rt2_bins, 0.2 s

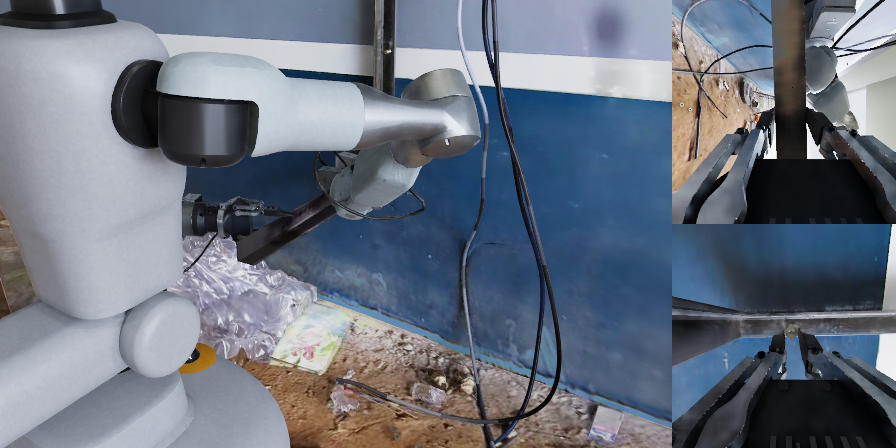R 730 -33 507, 94 33 0, 0 0 100, 17. L 361 -42 453, 44 -90 1, 0 1 100, 39. Camera -478 -712 955, 75 50 -42, 56 -83 0

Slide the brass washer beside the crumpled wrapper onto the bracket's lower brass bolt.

0 130 129 127 128 128 128 218 128 128 128 127 127 129 179
